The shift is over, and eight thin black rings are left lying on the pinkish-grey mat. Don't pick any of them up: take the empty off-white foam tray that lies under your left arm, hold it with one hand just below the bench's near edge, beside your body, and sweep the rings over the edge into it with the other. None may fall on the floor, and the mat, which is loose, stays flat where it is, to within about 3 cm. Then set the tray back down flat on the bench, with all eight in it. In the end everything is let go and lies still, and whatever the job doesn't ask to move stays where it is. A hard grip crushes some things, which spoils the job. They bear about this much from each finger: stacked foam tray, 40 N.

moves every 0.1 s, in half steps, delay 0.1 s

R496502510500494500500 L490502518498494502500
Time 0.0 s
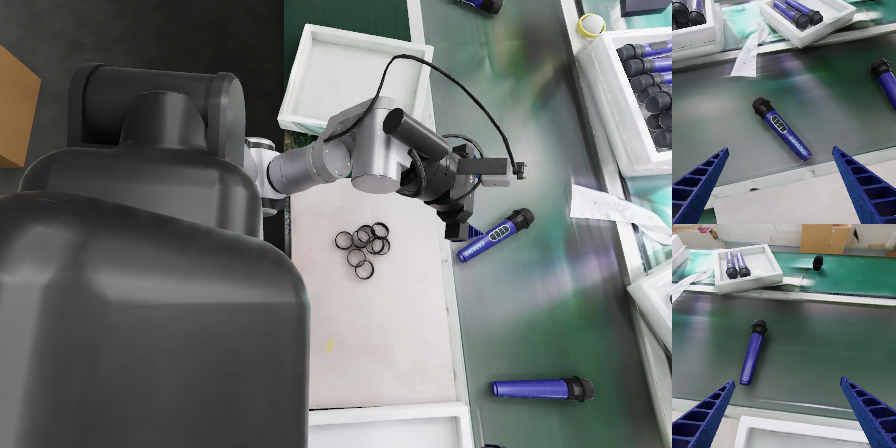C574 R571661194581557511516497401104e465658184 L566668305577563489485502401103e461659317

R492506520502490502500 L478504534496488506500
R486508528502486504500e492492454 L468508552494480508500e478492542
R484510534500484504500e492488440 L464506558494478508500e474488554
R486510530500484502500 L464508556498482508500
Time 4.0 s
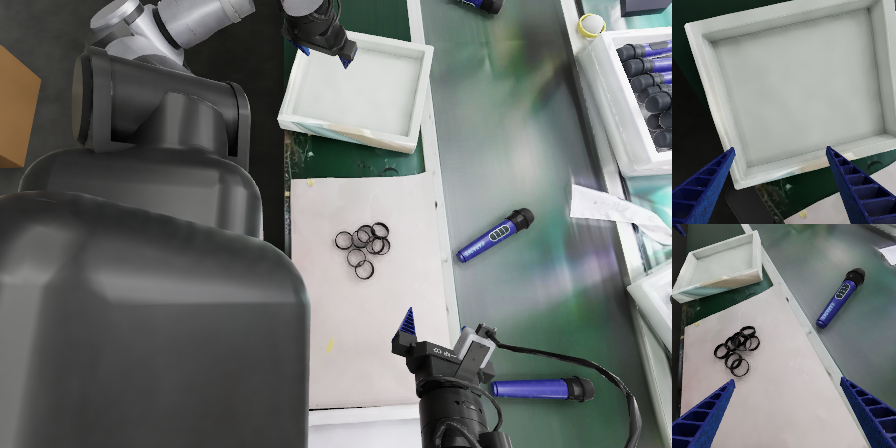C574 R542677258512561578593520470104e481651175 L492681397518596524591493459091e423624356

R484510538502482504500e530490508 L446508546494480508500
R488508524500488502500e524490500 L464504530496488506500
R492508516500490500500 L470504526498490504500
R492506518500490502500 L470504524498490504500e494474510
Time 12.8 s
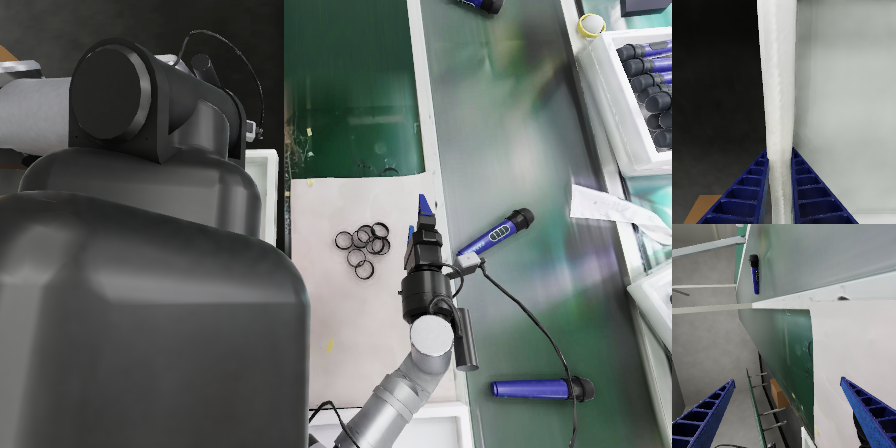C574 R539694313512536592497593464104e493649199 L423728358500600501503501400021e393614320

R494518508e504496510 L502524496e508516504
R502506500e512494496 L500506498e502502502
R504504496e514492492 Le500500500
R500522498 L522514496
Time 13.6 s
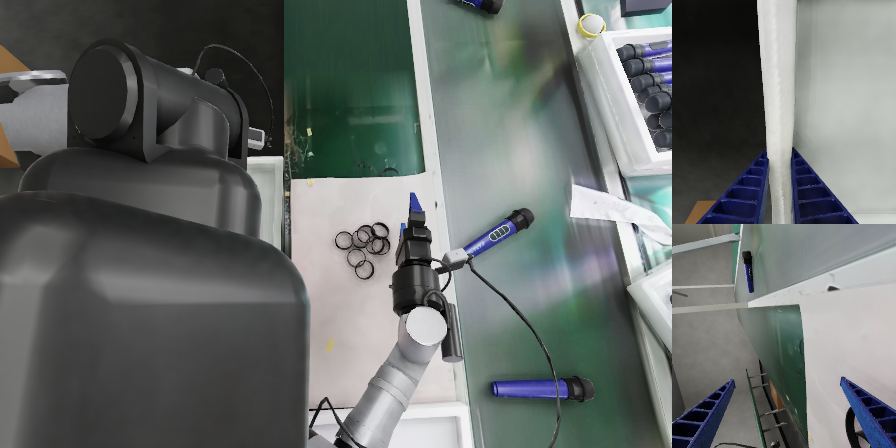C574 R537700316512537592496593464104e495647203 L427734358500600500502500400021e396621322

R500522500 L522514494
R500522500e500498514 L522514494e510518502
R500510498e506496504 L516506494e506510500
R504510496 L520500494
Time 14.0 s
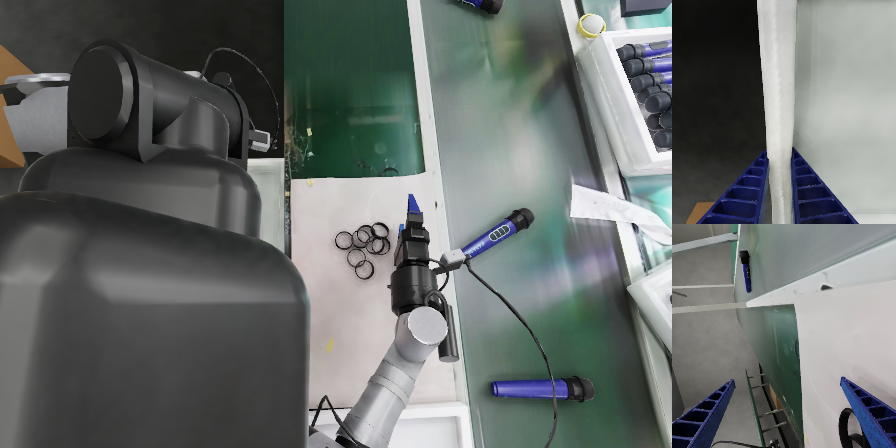C574 R537703316512537592495593463104e496647204 L430736357500600500503500400021e397623322

R504510496e506496504 L522500494e506508506
R502510498 L536500492
R502508498e506496504 L518500496e506504508
R502508498 L528500496
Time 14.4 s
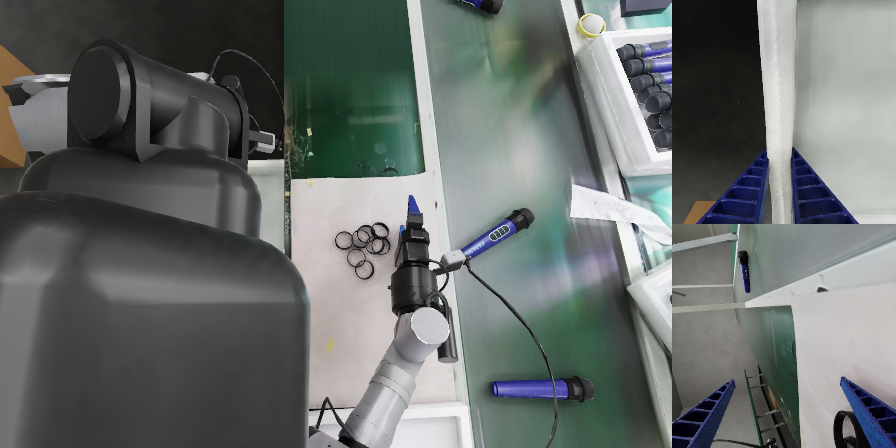C574 R537704316512537592496593463104e497646204 L433736356499600500503500400021e398624323

R502506498 L518500496
R502506498 L524500494
R502504500 L522498496
Re506496502 L520498496e504504508
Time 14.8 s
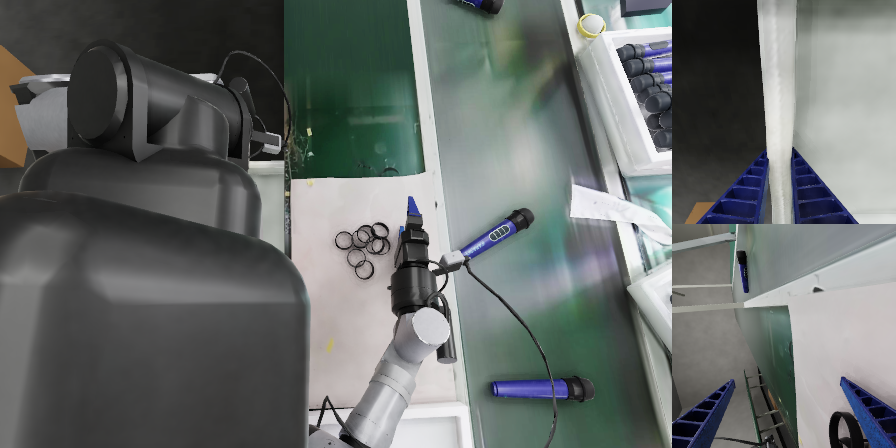C574 R537705316512537592496593463104e497646205 L438736355499600500503500400021e399626324

R502504498 L514500498
R502508496 L514500498
R504508494 L516500496
R504508494 L516500496
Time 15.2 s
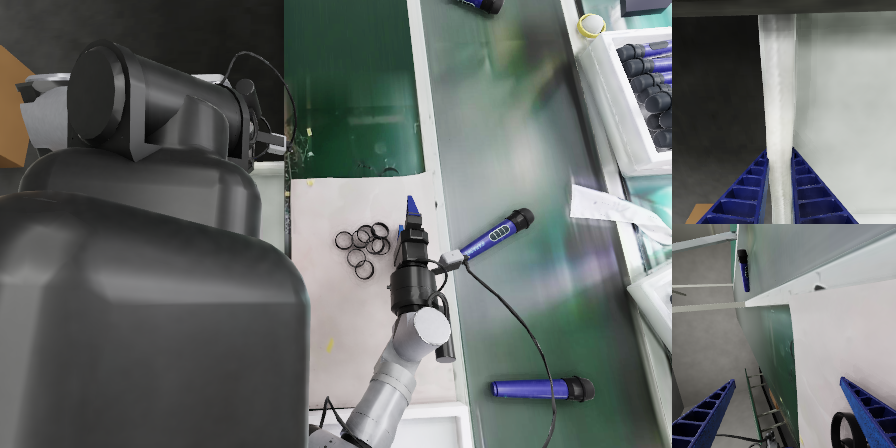C574 R537705316511537592496593464103e497645206 L440736355499600500503500400021e400626325

R504508496 L516500496
R504510496 L516498496e504500514
R504510494 L514498498e504498514
R504510494 L508500500
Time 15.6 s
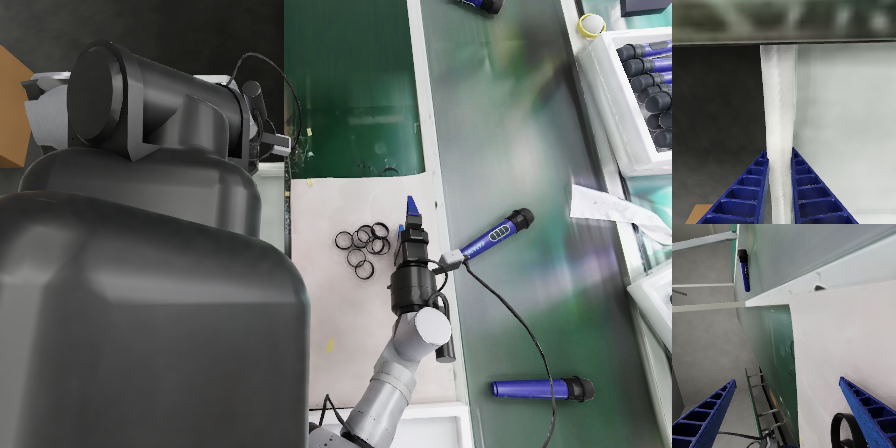C574 R537705316511536593496593464102e497645206 L442736354499600500503500400021e401627326

R504508494e506496500
R504508494e506496500
R500510494
R502508494
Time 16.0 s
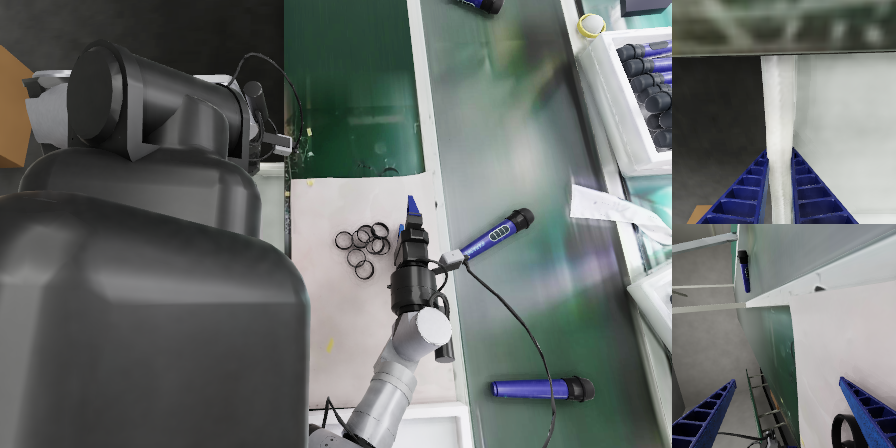C574 R537705316512536593496593464102e498645206 L443736354500600500503500400021e401627327

R502508494
R502508494
R502508494
R502508494
R502508494
R502508494
R502508494
R502508494
R502500494
R502490494
R482494502498494500500
R460498514500490500500
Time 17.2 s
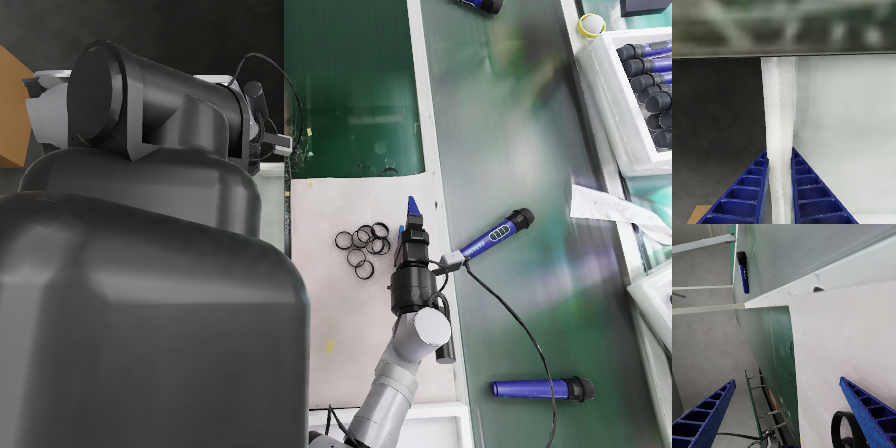C574 R536705316511537592496593463103e498645204 L443736354500600500503500400021e401627327

R442502520500486500500
R432500524500484500500
R428500524500484500500
R428500524500484500500
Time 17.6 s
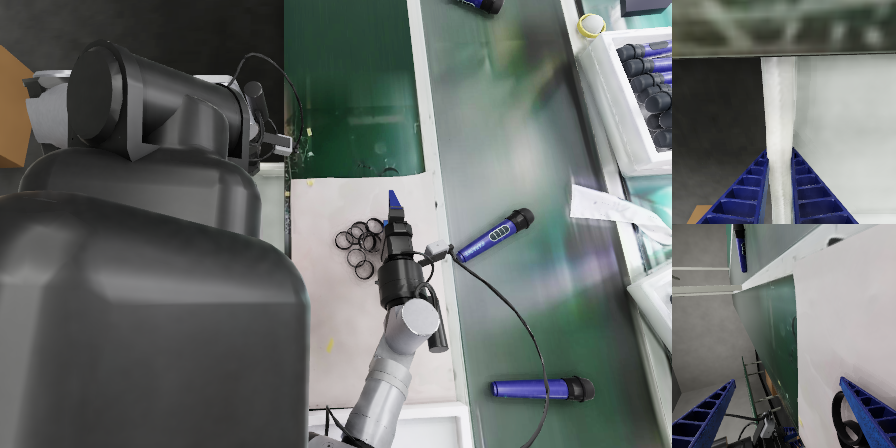C574 R525705320502537593500593463103e498645205 L443736354500600500503500400021e401627327

R430502522500486502500
R430500520500486502500
R428500518500486500500
R428500516500486500500
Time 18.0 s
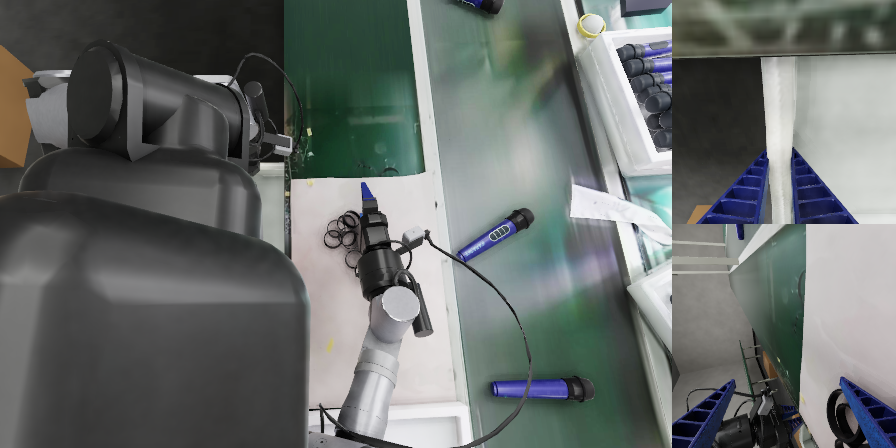C574 R511705324492537592503593463103e497646206 L443736354500600500503500400021e401627327

R426500514500488500500
R426500512500490500500
R424500510502490500500
R428502508500490500500
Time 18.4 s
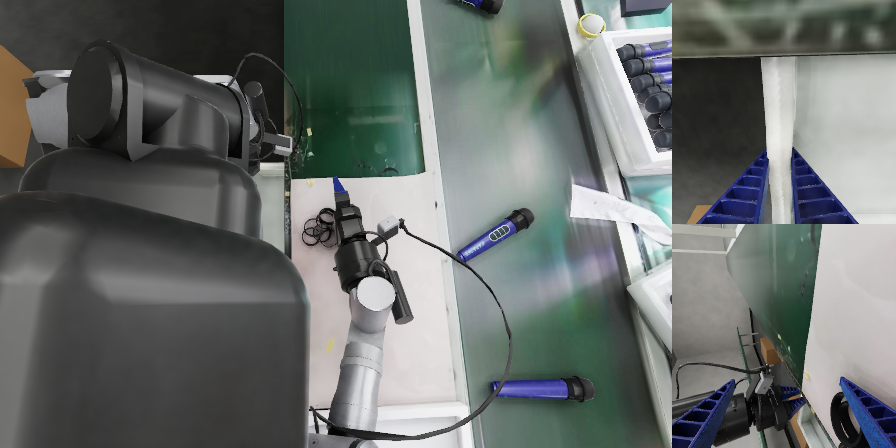C574 R496705327485537591506593463103e495646206 L443736354500600500503500400021e401627327

R428500506500492500500
R426498506500492500500
R426500502
R426502498500496500500
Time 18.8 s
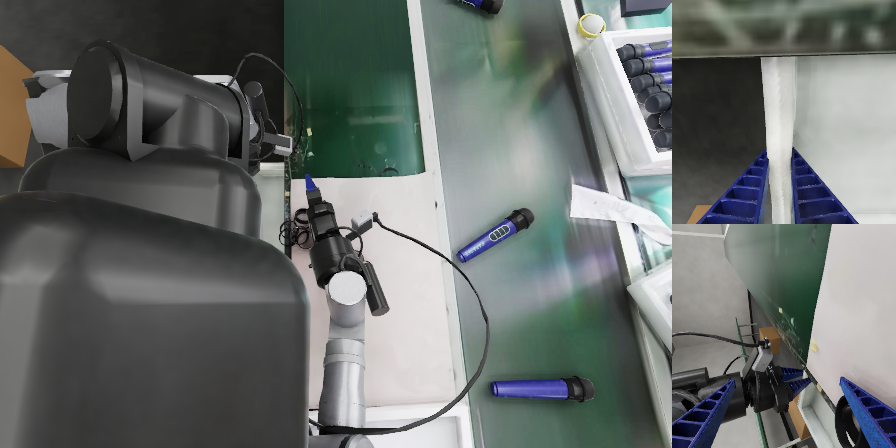C574 R481705328480537590508593463103e494648206 L443736354500600500503500400021e401627327

R426500488
R430502480
R442492470
R452482462
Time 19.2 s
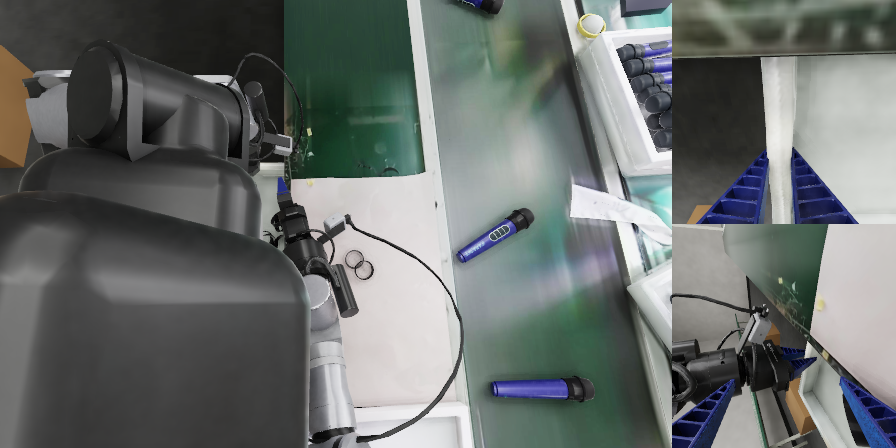C574 R467704326479537590508593464103e495647204 L443736354500600500503500400021e401627327

R498458466500502498500
R534438476500506500500
R562454482502510498500
R564482480500510498500
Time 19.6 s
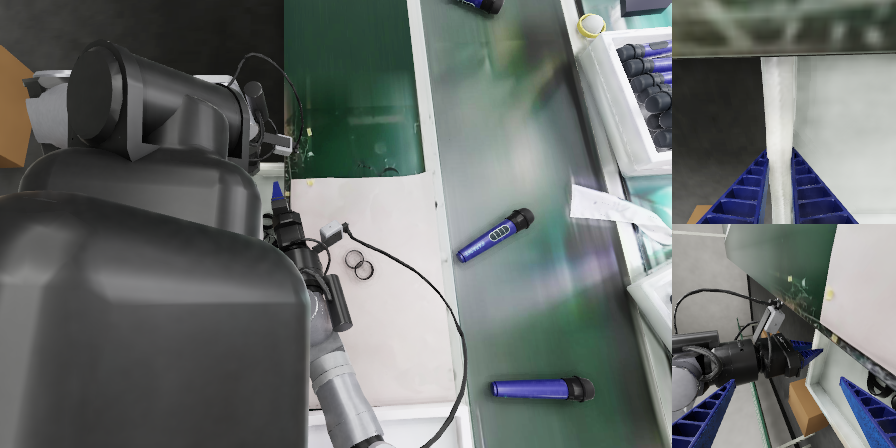C574 R469696320482537591507593463103e506639201 L443736354500600500503500400021e401627327

R574494482500514500500
R550492490502510500500
R550496488500510502500
R562496486500510502500
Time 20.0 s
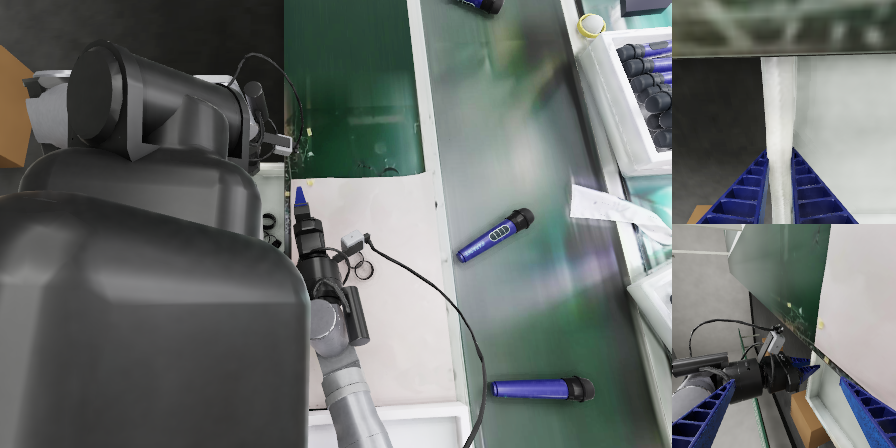C574 R480695317488537592505593463103e508637195 L443736354500600500503500400021e401627327

R578496482500514500500
R554498488500510500500
R552496488500508500500
R564496486502510500500
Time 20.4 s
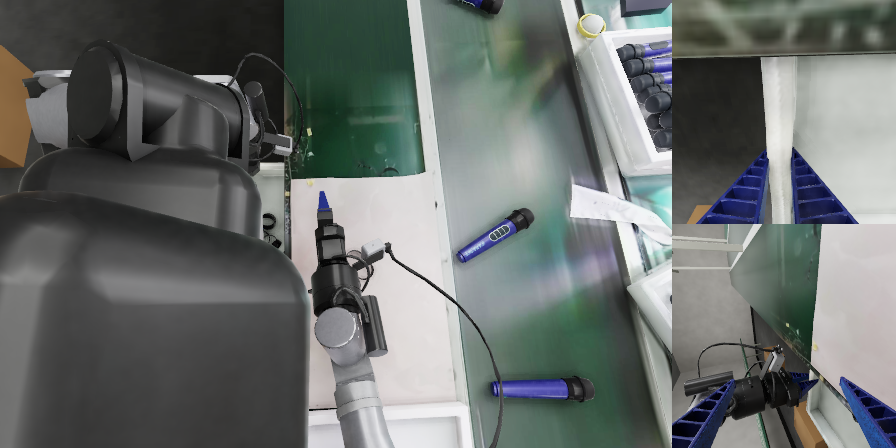C574 R492694314494537593502593463103e508637190 L443736354500600500503500400021e401627327

R580498482500514498500
R554498486500512500500
R554496488500510500500
R566498484500512500500
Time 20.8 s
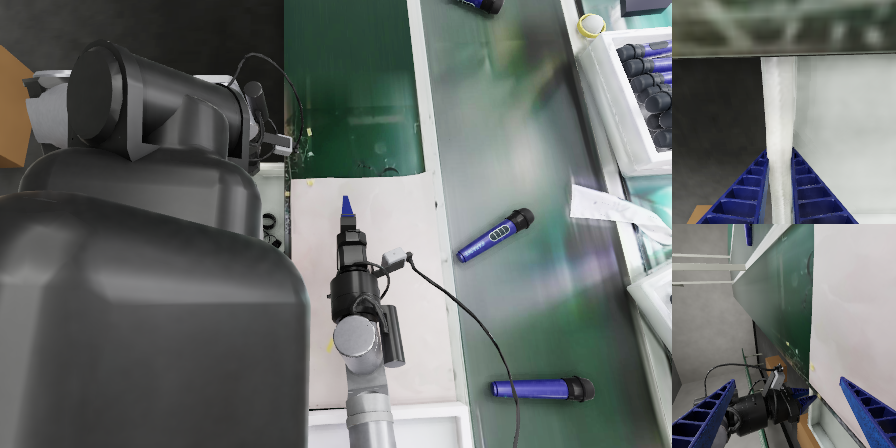C574 R504693311501537593500593463103e507637186 L443736354500600500503500400021e401627327

R580498480500514500500
R554498486500510500500
R556498486500510500500
R566498484500510500500
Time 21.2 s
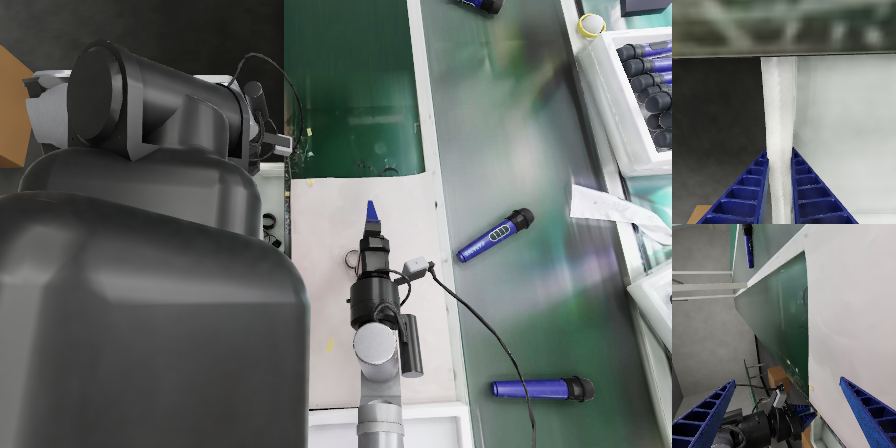C574 R515693309507537592497593463103e506637184 L443736354500600500503500400021e401627327

R578498480500514500500
R554498484500510500500
R544498486500508500500
R542498488500508500500
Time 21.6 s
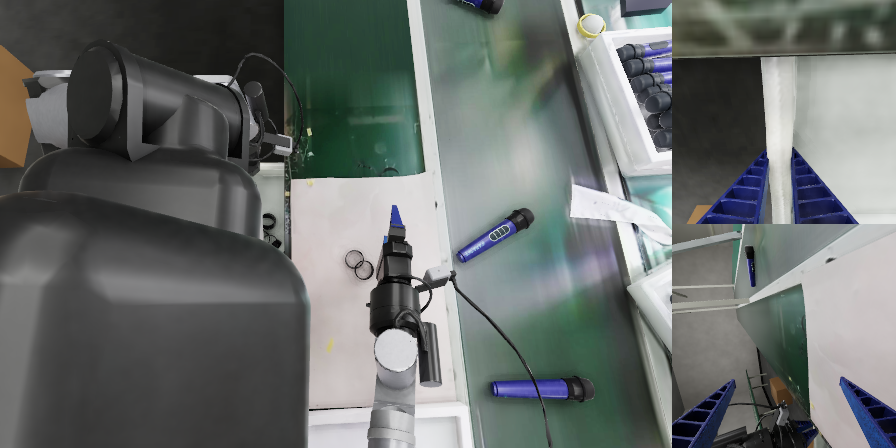C574 R527693306513537592495593463103e506637182 L443736354500600500503500400021e401627327

R542498488500508500500
R534500490e492508498
R528500490500506500500e492508498
R522498494502506500500
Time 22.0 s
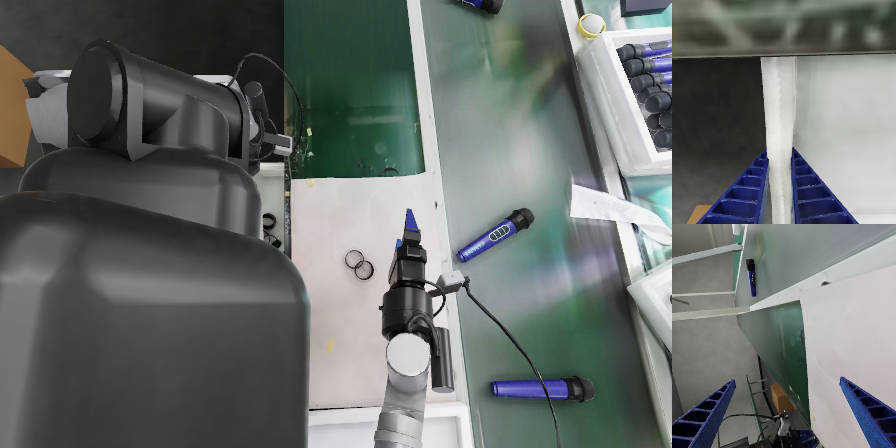C574 R534693304517538591493593463103e505638182 L443736354500600500503500400021e401627327

R516498496
R518500496
R518498496500504500500e506494500
R516498496e508492500
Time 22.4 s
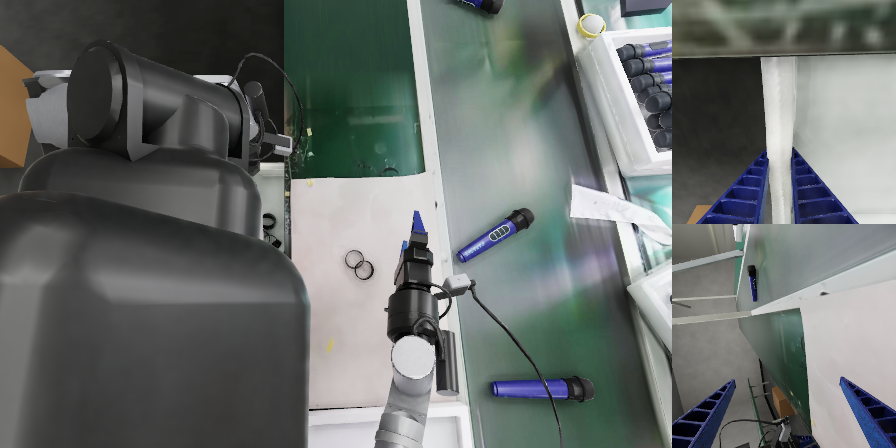C574 R537693304518537591492593464103e504639182 L443736354500600500503500400021e401627327

R512500496
R508502496
R506498498
R504498498
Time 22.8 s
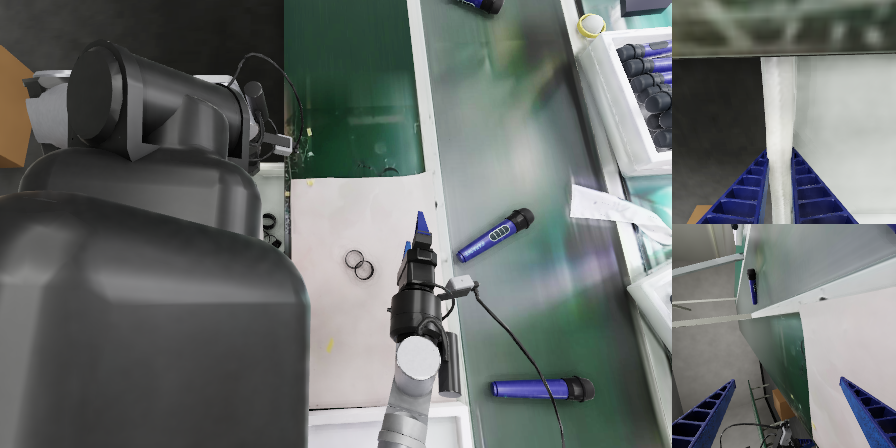C574 R538693303519537591492593464103e505638182 L443736354500600500503500400021e401627327

R504498498
R504498498
R504498498
R504498498
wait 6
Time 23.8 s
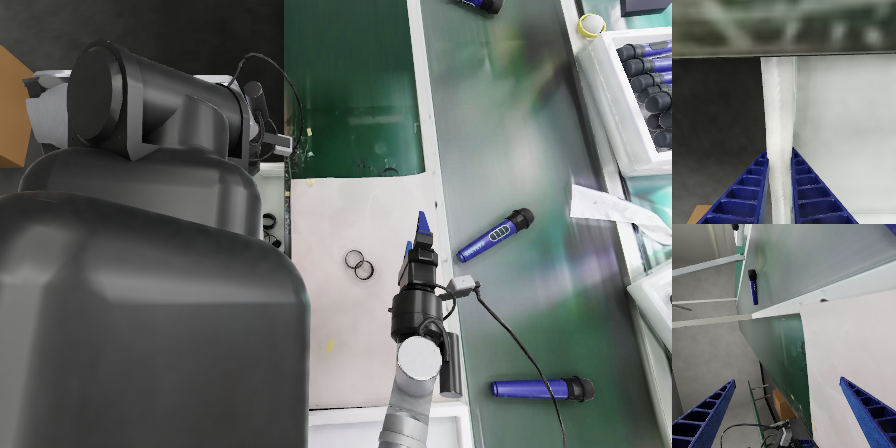C574 R539692303519537591492593464103e504639182 L443736354500600500503500400021e401627327

hold
R480504492500494500500
R460508484500488500500
R444522480500482500500
R440530480500480500500
R454528482500486502500
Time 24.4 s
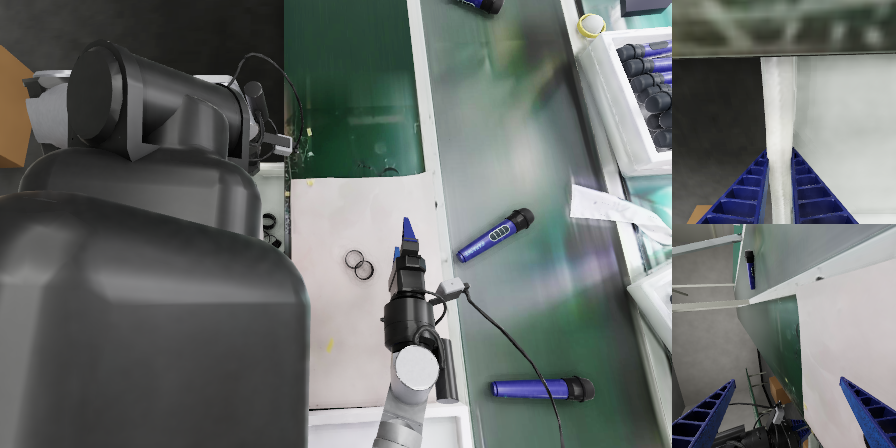C574 R530695300510537592496593463103e501641180 L443736354500600500503500400021e401627327

R476536494500494500500
R490550502
R476542504
R464524506
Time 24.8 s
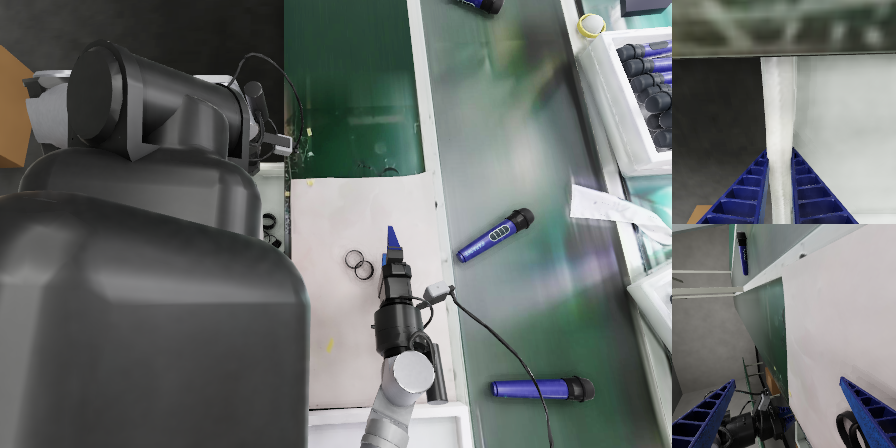C574 R525703298506537593498593463103e496645181 L443736354500600500503500400021e401627327

R444508514500502500500
R430504516
R422502514
R426502514
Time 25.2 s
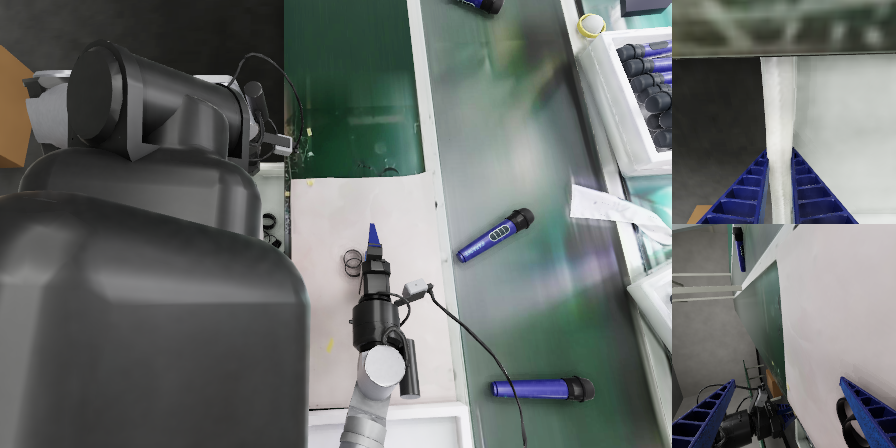C574 R515705301508537593497593463103e492647180 L443736354500600500503500400021e401627327

R424502514
R424502514e494502498
R426500514
R426500514500496500500
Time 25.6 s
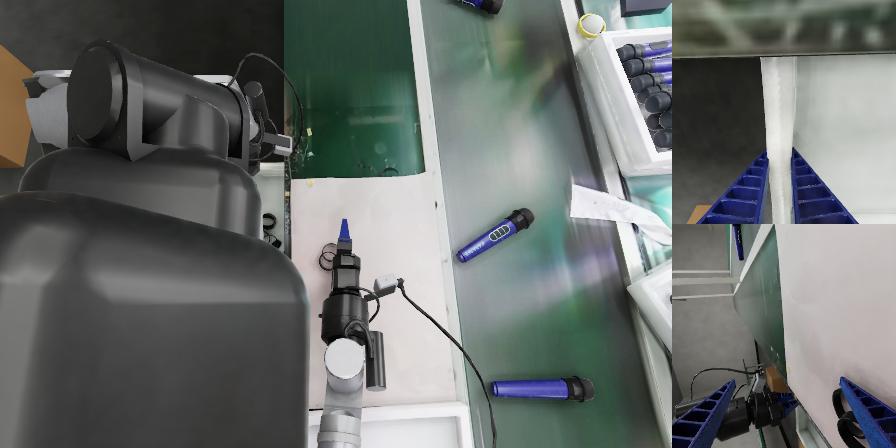C574 R500705303508537593497593463103e491648179 L443736354500600500503500400021e401627327

R424500514500492500500
R424500516500490500500
R426498516500488500500
R424500516500488500500
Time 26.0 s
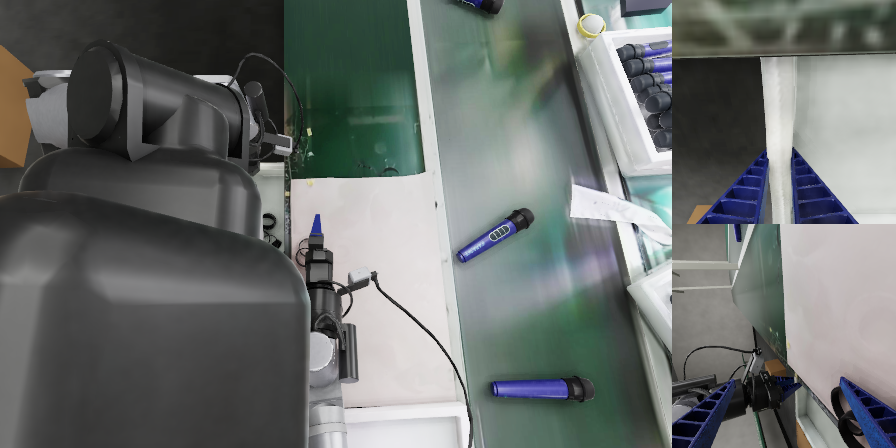C574 R486705306503537593498593463103e494647181 L443736354500600500503500400021e401627327

R426500516500482500500
R424500514500478500500
R438490512500478498500
R444482508500478500500
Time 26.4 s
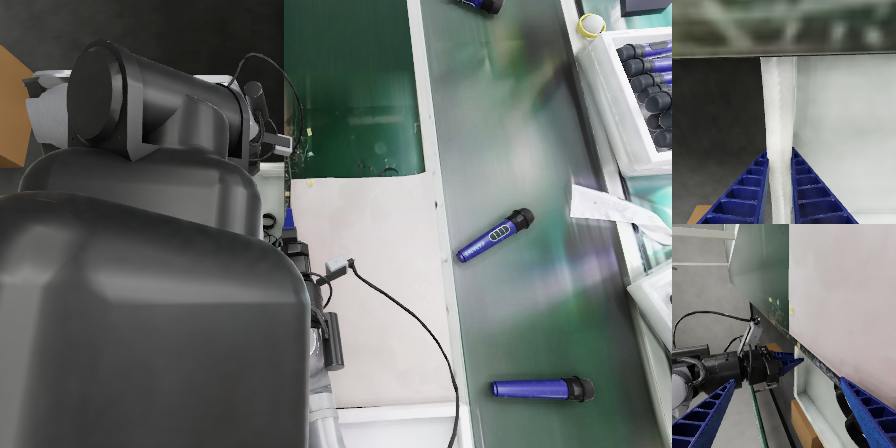C574 R472705309492537592503593463103e496646186 L443736354500600500503500400021e401627327

R488452500500490498500
R524430490500502498500
R558428482502504498500e562436480
R576436478500506500500e544444464
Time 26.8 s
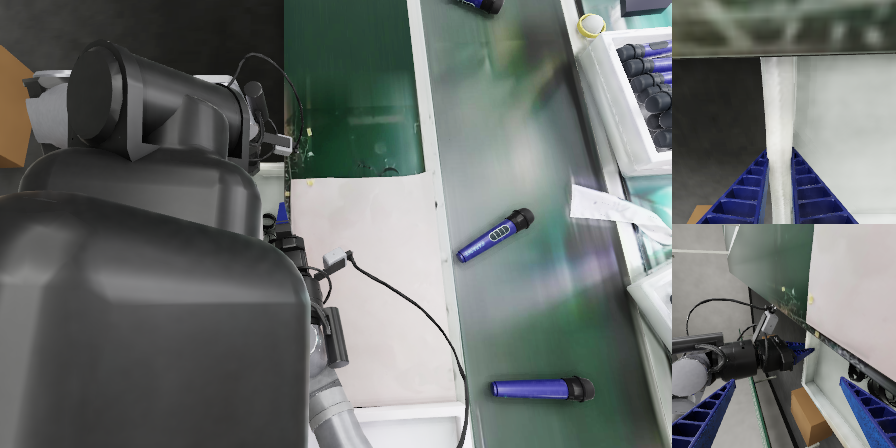C574 R472694308488537592504593463103e507637188 L443736354500600500503500400021e401627327

R594436480500510498500
R592432482502508498500
R592436480502508498500
R594436480500510498500
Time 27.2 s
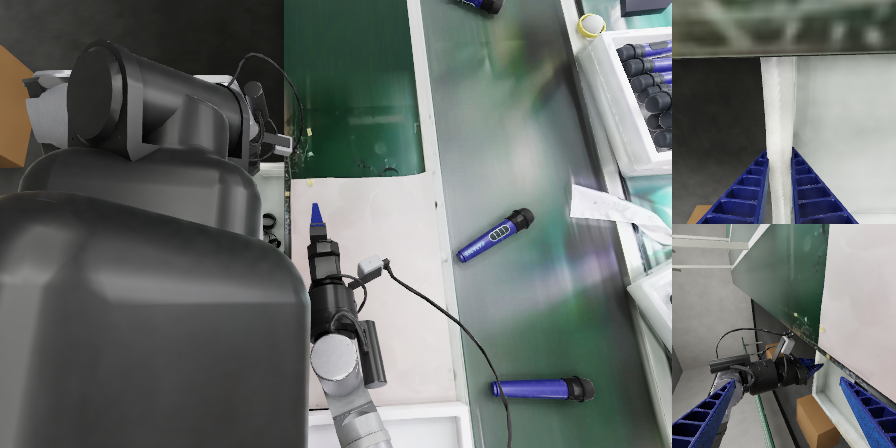C574 R491682304494537593502593463103e515625181 L443736354500600500503500400021e401627327

R592436480500510498500
R592436482500508498500
R594438480500508500500
R596436480502510498500
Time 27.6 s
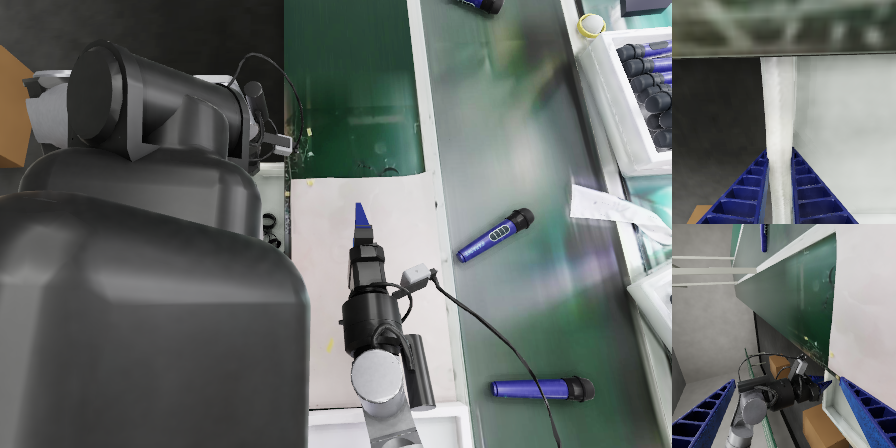C574 R510669299500538593499593462103e519613174 L443736354500600500503500400021e401627327

R598438480502512498500
R596438480500510498500
R560462488
R522488498
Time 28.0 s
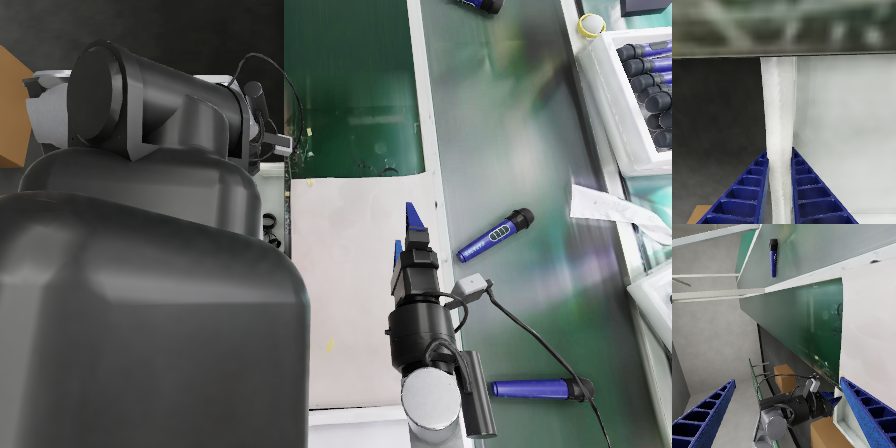C574 R530656295508537593497593463103e520604169 L443736354500600500503500400021e401627327

R496502500
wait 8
L478500504
L458500508
L434500512
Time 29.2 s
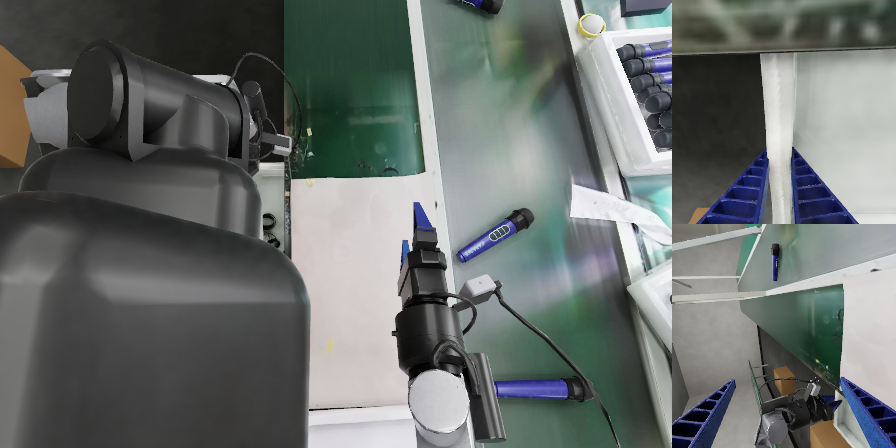C574 R529656295507537593497593463103e520603169 L441736355500600500502500400021e400626326

L428500514
L424490514
L426480514
L450446512
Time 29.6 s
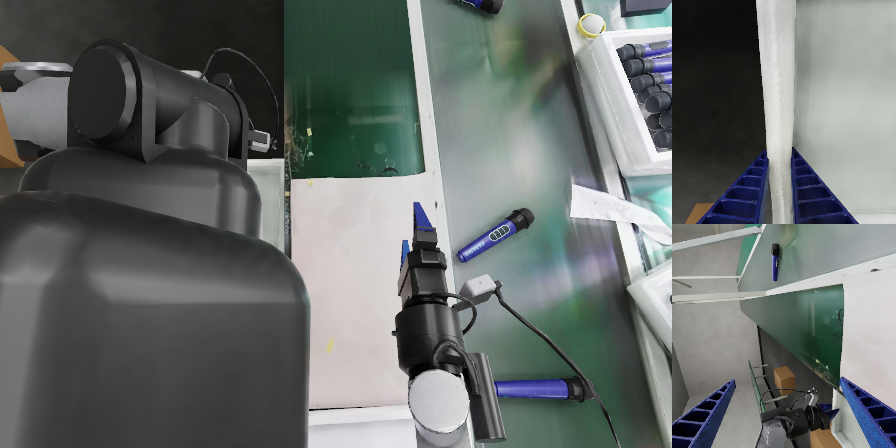C574 R529656295507537593497593463103e520603169 L426734357500600500502500400021e395617324

L474416508
L494400512500498500490
L498398514500494500490
L500400534502480500490
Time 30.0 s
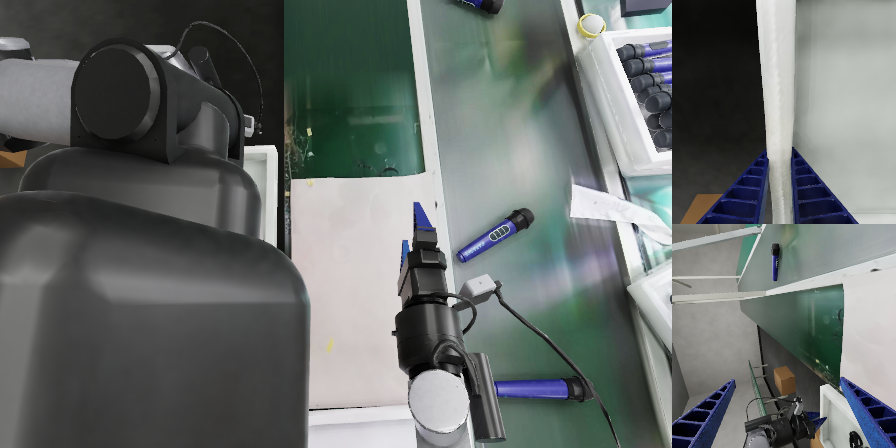C574 R529656295507537593497593463103e520603169 L423719359500600499505499400021e391606324

L504404548502470500490
L520436560502466502490
L536468558502464502490
L532490536500478500490
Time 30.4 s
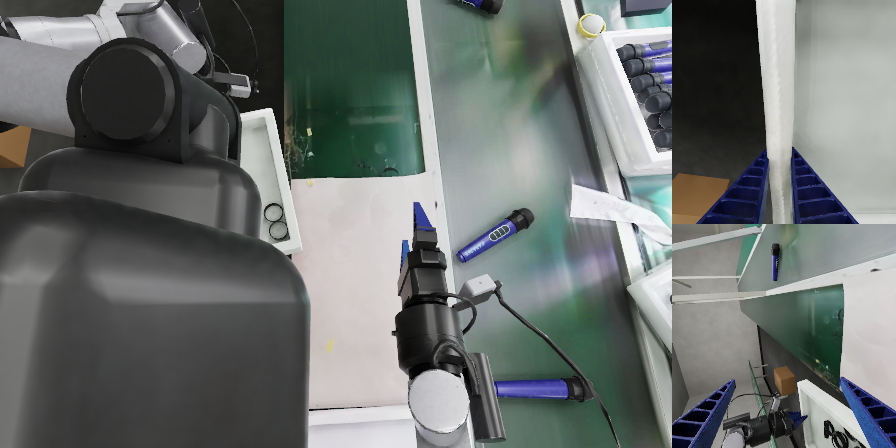C574 R529656295507537593497593463103e520603169 L426703368499600500527500404021e391598328

L532498536500480500490
L542504544500468500490
L542502540502476498490
L538504536500476500490
